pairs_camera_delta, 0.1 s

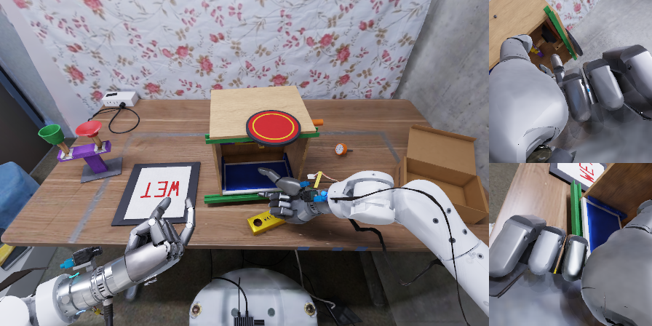R 40 61 621, -96 -19 19, -2 -68 -74, 90, tips -72 -114 227, -71 -224 228, -20 -142 134, -1 -145 130, 17 -145 120. L -140 79 464, 8 -92 38, 95 -4 -31, 35, tips -77 146 216, -78 192 217, -35 150 115, -16 152 116, 7 157 113. Camera 609, -1 -68 -74

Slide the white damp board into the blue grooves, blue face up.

R: position x=-1 y=-5 z=+6 rotation rx=+0.0 ry=-0.1 rz=-0.2 grip=+2 thumb thumb_x=+0 thumb_y=+0 thumb_z=+0 index index_x=+0 index_y=+1 index_z=+0 | L: position x=+0 y=+0 z=+0 grip=-1 thumb thumb_x=+0 thumb_y=+0 thumb_z=+0 index index_x=+0 index_y=+0 index_z=+0
